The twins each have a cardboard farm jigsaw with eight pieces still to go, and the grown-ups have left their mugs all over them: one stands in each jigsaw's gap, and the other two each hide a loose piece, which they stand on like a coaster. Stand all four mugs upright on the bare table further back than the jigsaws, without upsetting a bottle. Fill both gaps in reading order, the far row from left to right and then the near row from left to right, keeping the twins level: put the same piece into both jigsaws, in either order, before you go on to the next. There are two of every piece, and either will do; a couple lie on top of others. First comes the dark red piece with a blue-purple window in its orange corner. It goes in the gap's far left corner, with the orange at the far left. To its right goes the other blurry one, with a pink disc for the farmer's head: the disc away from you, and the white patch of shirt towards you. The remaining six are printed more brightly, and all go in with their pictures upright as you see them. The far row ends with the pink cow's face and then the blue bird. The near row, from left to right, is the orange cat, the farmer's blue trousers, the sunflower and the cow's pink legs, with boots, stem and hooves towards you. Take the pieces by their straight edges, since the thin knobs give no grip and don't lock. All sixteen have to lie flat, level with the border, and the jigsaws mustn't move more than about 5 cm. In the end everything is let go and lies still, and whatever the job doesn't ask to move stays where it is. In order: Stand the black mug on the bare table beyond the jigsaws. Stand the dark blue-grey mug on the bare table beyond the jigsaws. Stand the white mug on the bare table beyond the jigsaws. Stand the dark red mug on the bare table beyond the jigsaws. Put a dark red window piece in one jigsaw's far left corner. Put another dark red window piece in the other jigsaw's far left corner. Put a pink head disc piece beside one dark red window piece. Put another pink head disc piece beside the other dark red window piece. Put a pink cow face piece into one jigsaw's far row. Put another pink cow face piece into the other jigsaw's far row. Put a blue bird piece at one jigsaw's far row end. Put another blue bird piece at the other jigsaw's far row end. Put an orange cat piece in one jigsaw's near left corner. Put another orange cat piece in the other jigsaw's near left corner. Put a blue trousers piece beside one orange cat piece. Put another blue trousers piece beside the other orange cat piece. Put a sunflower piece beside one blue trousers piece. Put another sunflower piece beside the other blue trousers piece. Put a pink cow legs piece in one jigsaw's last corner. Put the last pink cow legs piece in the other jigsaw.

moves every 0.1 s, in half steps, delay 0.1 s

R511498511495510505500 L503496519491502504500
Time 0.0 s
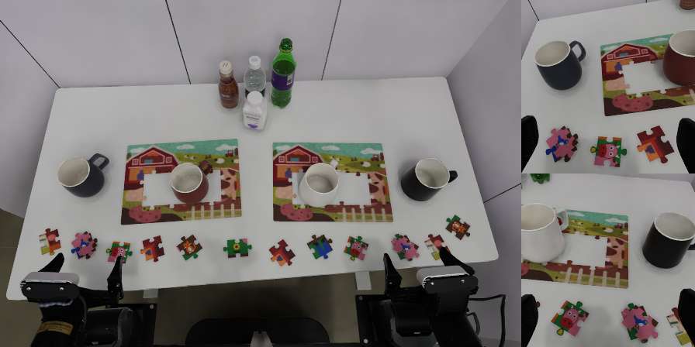C567 R575664278497551586599491508100 L419664275495550586599514498100

R520494524487520509500 L507492537482504505500
R543492555477540517500 L503488582471508507500
R564484584471558521500 L498484615466510503500
R576490603471568521500 L476494634467508499500
R577498612474570518500 L458504638472506495500
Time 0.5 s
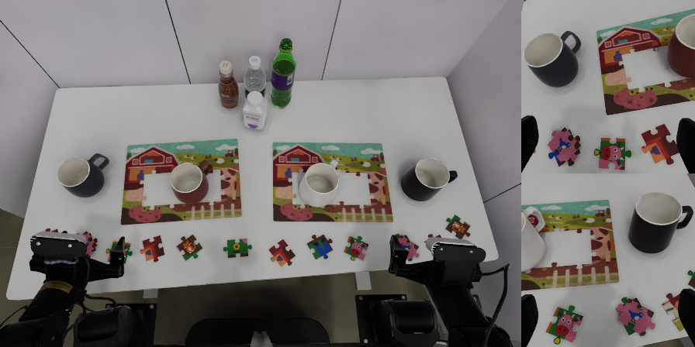C567 R582665286509564576599501487100 L418665287495567574599516493100

R572514615478564513500 L438520630479502492500
R568524616481562509500 L425530623484500489500
R560540614484554506500 L412542609489496489500
R555550610486550505500 L403548598491494487500
R550562605489544501500 L397556582495492488500
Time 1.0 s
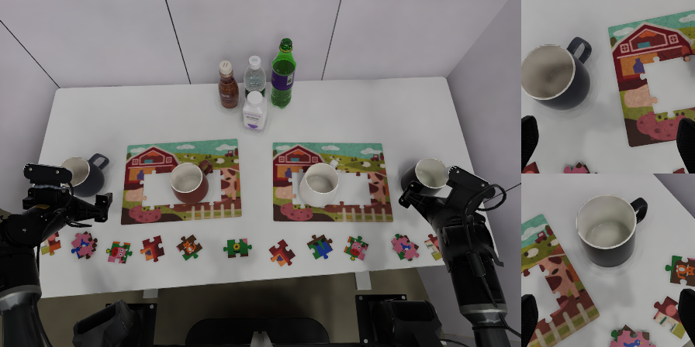C567 R595671308531579553584503446100 L404672311500579561599507491100

R550570599491540502500 L391564572495490488500
R539560577494530500500 L411552553498490491500
R530546556496520499500 L429540539500492494500
R518522532501510498500 L461518522502494499500
R512508518 L479504515
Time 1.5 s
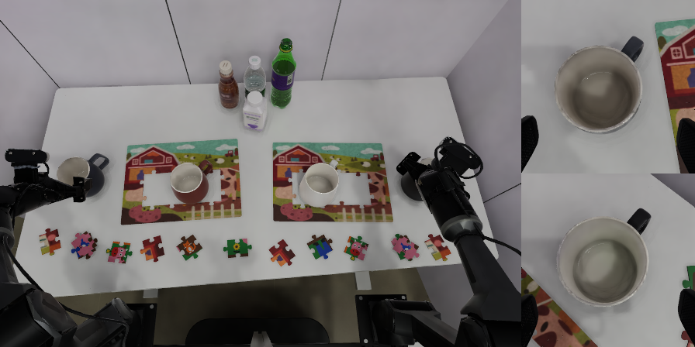C567 R602684323541583538570499428100 L387685321503583556600499497100

R508500508 L493496511
R507498506 L495496509
R507498506 L495496509
R507498506 L498496508
R505500504 L498496506
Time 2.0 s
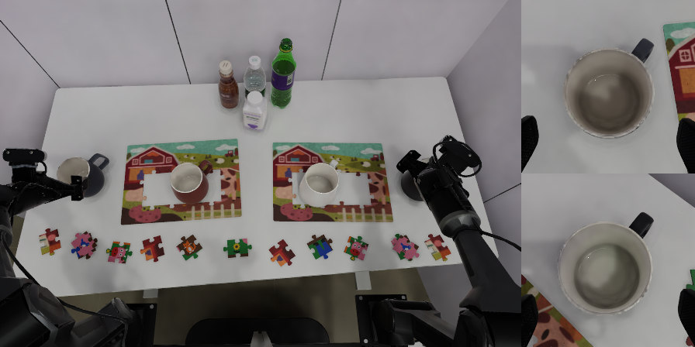C567 R603684325541583539569499427100 L385685322502583556600500498100

R503500503 L499496504
hold
hold
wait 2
R501508502 L501508504
R502514507 L501514511501502498500
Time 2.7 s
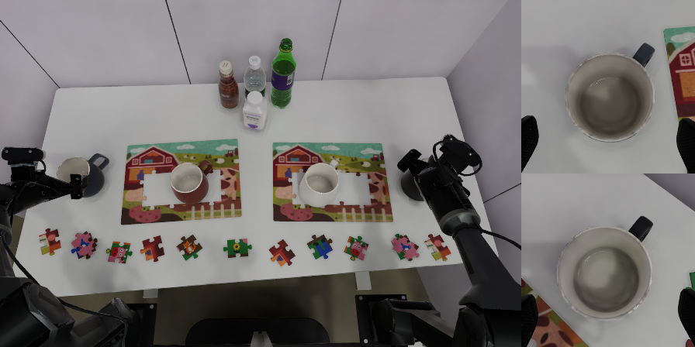C567 R603684325542582538569499427100 L385685323501582557600500498100

R509532513 L501530521
R514546518498500501500 L503544528
R519556520 L505554535
R524562519 L507560535
R519550513 L507552527
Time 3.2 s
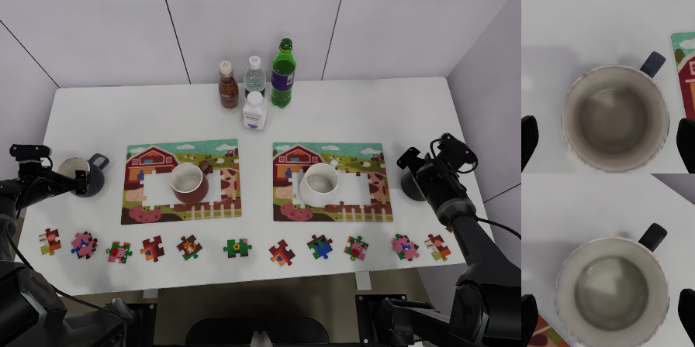C567 R606691330542582539568499427100 L384691328502581558600499498100

R514538508 L508540517
R508524500 L508524508
R504518495 L508516502
R500512492498500499472 L507512496496502499472
R498510491498502499472 L508510494496502499472
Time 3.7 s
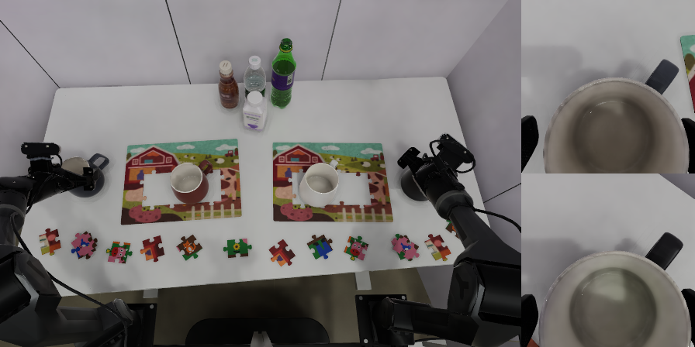C567 R609696332542582539569500427094 L384697332502581558600499498094

R498510491496500499485 L506508493496502499485
R496510491496500501487 L506508493496502499486
R498508491496500501487 L506508493496502499486
R498508491496500501487 L505508495498502499486
R500498494 L505496497
R503488497 L504486501
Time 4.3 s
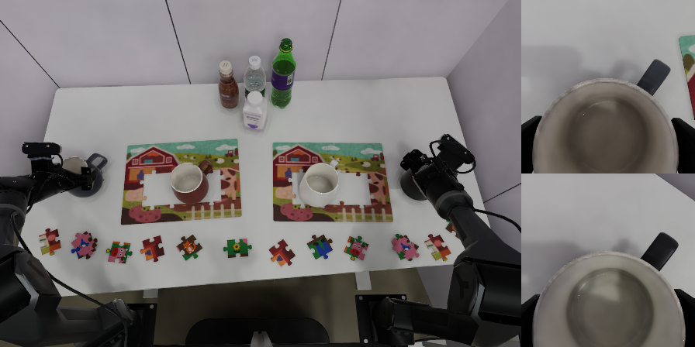C567 R609696332542582539569500427086 L385697332502581558600499498087

R508464502 L506464508
R513440506 L505440514
R514432510 L504432518
R514428516507502498490 L498426522
R511436522511502497490 L494438521508498502490
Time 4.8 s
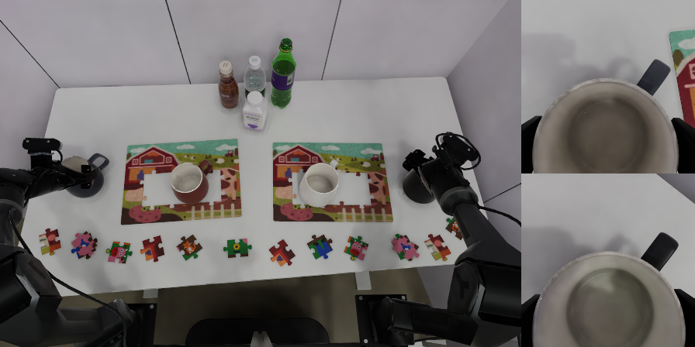C567 R610694330541585532568495427086 L386694332505585553600497496087

R507446521513500497490 L495452517508498502490
R505454518513500497490 L496460514510498503490
R505458518513500497490 L496464514509498505490
R505458518513500497490 L496464514509498505490
R505458518513500497490 L496464514509498505490
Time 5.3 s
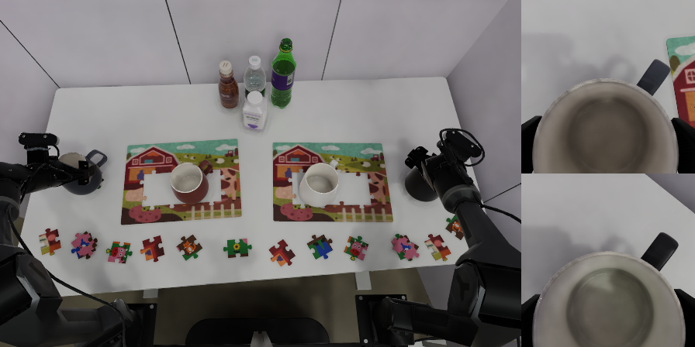C567 R610691331541585533568495427086 L386691333504585553600497496087

R507464514511500499490 L494468513510498503490
R504478509506500500490 L495478509508500502490
R501490504 L499490504
L499496502
hold
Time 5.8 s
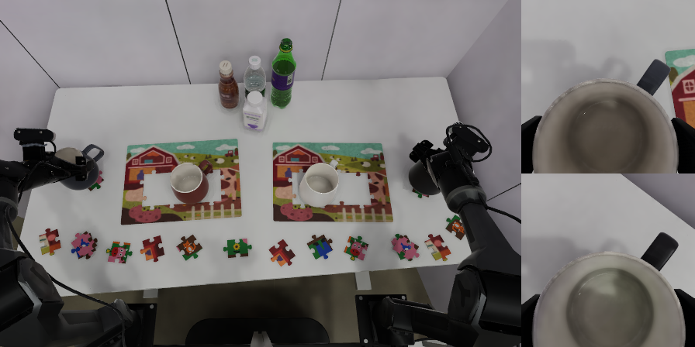C567 R611687333542583536568498427086 L386688334503583556600499496087

hold
R498498522502496501490 L499498520500498500490
R499498543500492500490 L496498538
R497498588500484500490 L493498579500494500490
R494502621498476501490 L491502609498492499490
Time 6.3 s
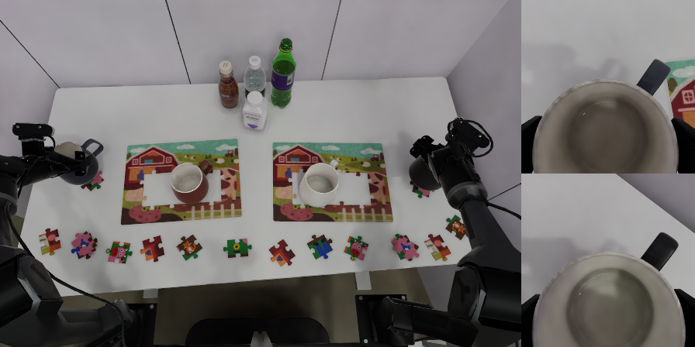C567 R611685337541583538569499428086 L385686339503582557600499497087

R493504641498472501490 L488502629496490501490
R491504647498470501490 L486502635498490501490
R489504646496470501490 L487502633498490501490
R489506646496470501490 L489502634496490501490
R487512639498470499490 L490514622496492501490
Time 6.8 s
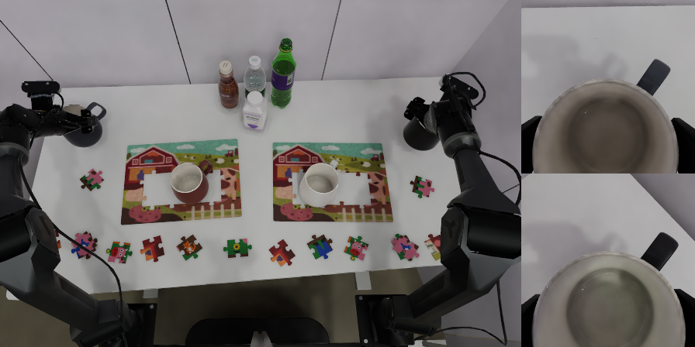C567 R611684370532583545582499443086 L383685369500582557600498503087

R487520633500470500490 L489524609498492501490
R486542596500478500490 L493546573498494501490
R485560562500486500490 L497562543
R488564530499492502490 L497558520
R490556522 L496546514
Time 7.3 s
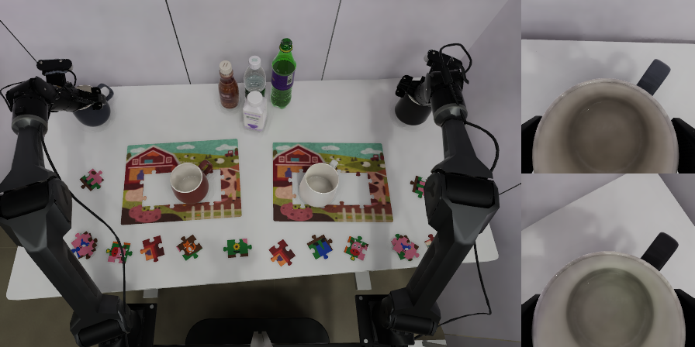C567 R610691387526584547589498455086 L383693383499584555600497505087

R491536516 L494528509
R491526512 L494520507
R492516508 L496512505
R494512509 L496508505
R494510507 L499508504
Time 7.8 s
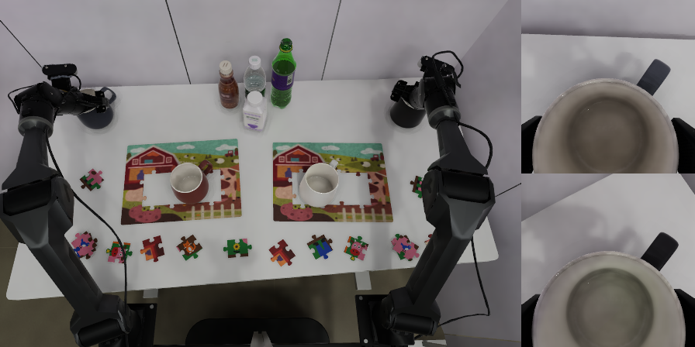C567 R609696388525584548590499456086 L382697384498584555600498507087

R494510507 L499510504
R494510507 L499510504
R494510507 L497508503
R495508505 L499508502
R495508503 L498508499
R496508499 L499508498
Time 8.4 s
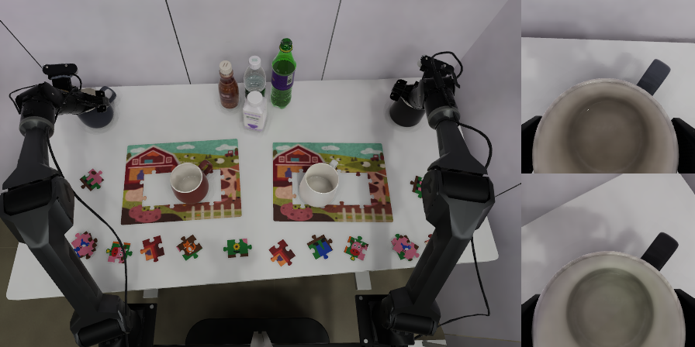C567 R609696389525583550590500456086 L382697384498583556600498507087

R496506499 L499508498
R497506497 L499506496
R497506497 L499506496
R499506498 L499506496
R499506498 L499506496
R499506498 L499506498
R499506498 L499506498
R499506498 L501504498
R499506498 L501504498
R499504498 L501504498
R499504498 L501504498
R499504498 L501504498
R499504498 L501504498
R499504498 L501504498
R499504498 L501504498
hold
R499504498
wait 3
R499502498498500499515 L501502498500500500514
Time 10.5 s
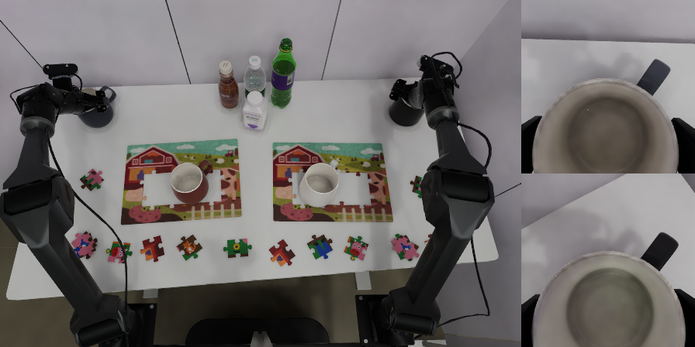C567 R609696389525583550590500456086 L382697385497582556600499507087

R498502499498500499515 L502502499500500500514
R500502500498500499511 L501502498500500500510
R508496502 L499496502
R512494501 L499494504
R512492503 L499494504
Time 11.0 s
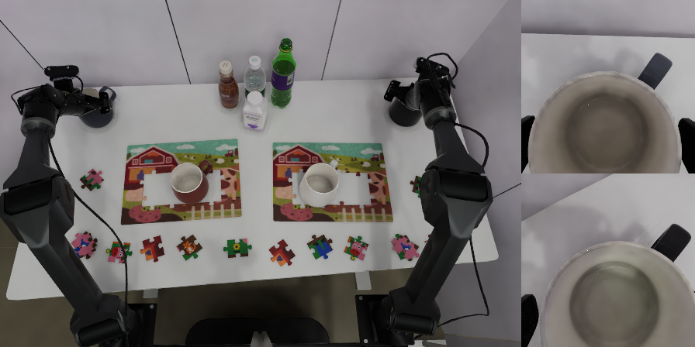C567 R607698389524584549590499457099 L382699384497583555600499506099

R505478495 L500482494
R499468487 L500470485
R486444467 L505444466
R476422450502498499500 L510422449
R446428425502490501500 L543430425500508500500
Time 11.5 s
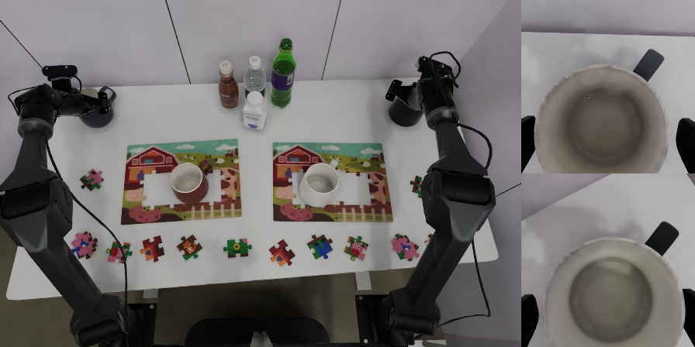C567 R607694386525584548590499456099 L383694381497583556600499506099

R416444407500482500500 L576446411498516499500
R392466394500476500500 L603466402498522499500
R381474395502474501500 L623476405500524500500
R383478398504474501500 L626478410504524499500
R385478398505474504500 L626478412504522499500
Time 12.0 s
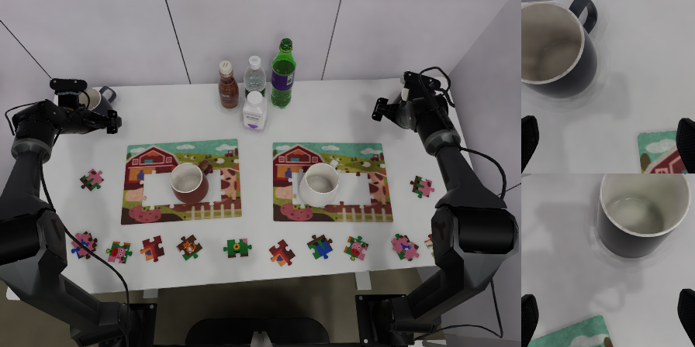C567 R589685366518585549595498469099 L399686361503585553600500495099

R389484399505474504500 L621482413505522497500
R390488400506476502500 L619486414505520497500
R392492402506476502500 L612492414505520497500
R394496403506476502500 L610496416504518499500
R398500404505478504500 L606498417506518500500
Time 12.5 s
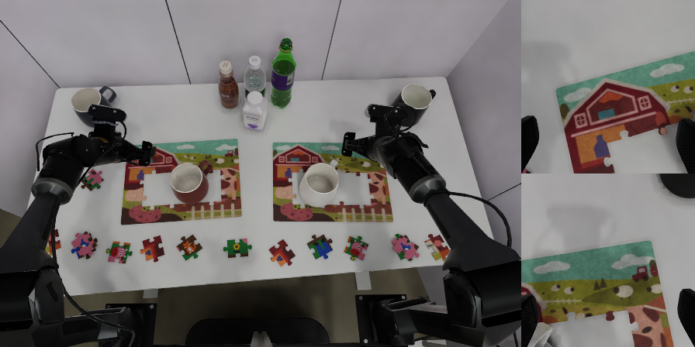C567 R564683342508585552599498489099 L427684340514584552597499476099

R401502405505478504500 L603500418506518500500
R403504405506480502500 L603502420507516498500
R406506404506480502500 L603502420507516498500
R426506420504484501500 L583500438505512497500
R446506438502488501500 L563500453505510497500
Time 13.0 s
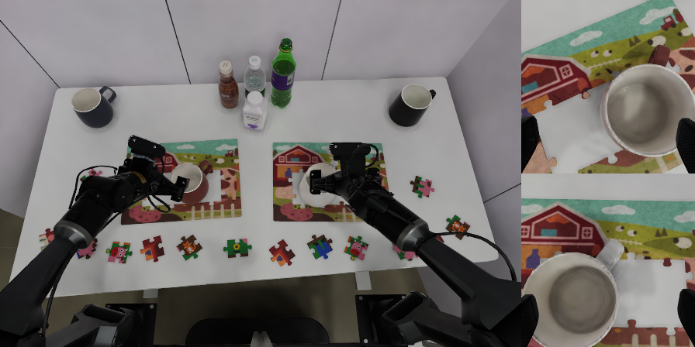C567 R545684325499583555600499504099 L446685325520584551593500464099

R473502464 L535496476505504497500
R491500481 L517496490
R503500490 L506494500
R504500493 L503494503
R504500493 L503494503
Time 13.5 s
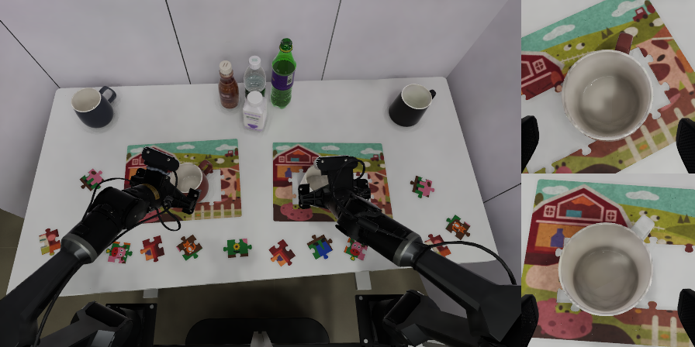C567 R540684320497583556600498508099 L452686320521583551592500461099

R504500495 L503494503
R503500497 L504496501
hold
hold
hold
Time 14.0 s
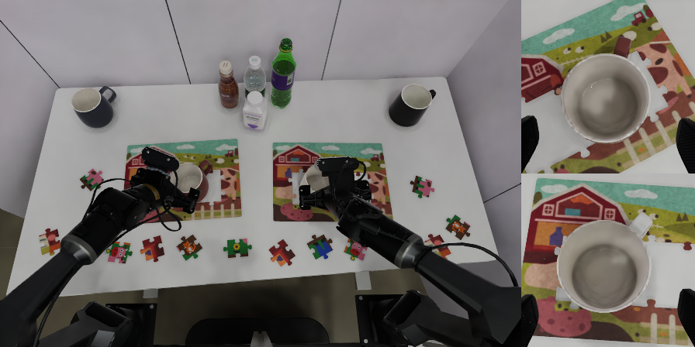C567 R540684319497583556600498508099 L452685320522582552592500461099

hold
R496508505 L499506504
R495514511 L499514510
R492530523 L502530521
R489546534 L504548530
R491558541 L507558535
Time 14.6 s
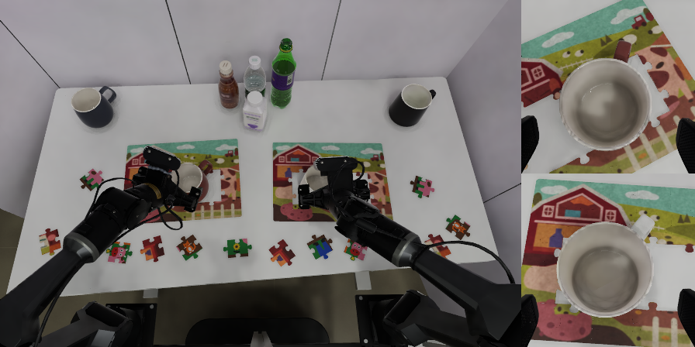C567 R540687321497583556600498508099 L453688323522582553592500461099

R492562545 L510562538
R494552538 L510550532
R494540529 L506538522
R497526518 L503524513
R499518512 L500518508
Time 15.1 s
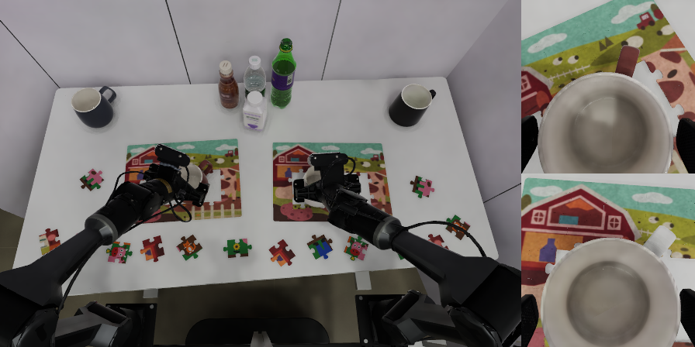C567 R539695327497583556600498508099 L455696328522582553592500461099

R500514506499502502473 L497512503498498501473
R499512504499502502473 L495510503498498501473
R499510504499500502485 L496508501496498501485
R499510502498500501487 L496508501496500501486
R498512501498498501487 L496508501498500501486
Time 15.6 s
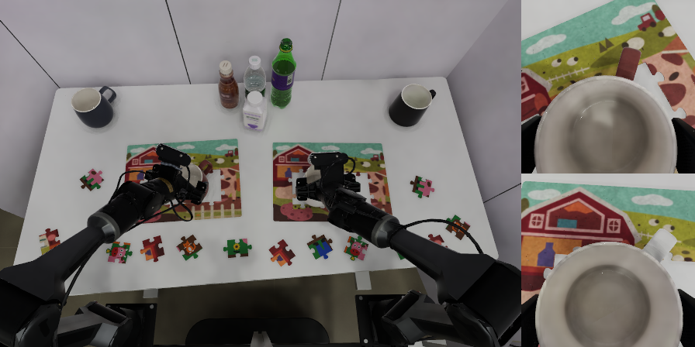C567 R539696328497582557600499507086 L455697329522582553592500461087

R498510501498500501487 L496508501
R497500503 L499498504
R498490506 L500488506
R499466512 L504464509
R499442518 L507442512
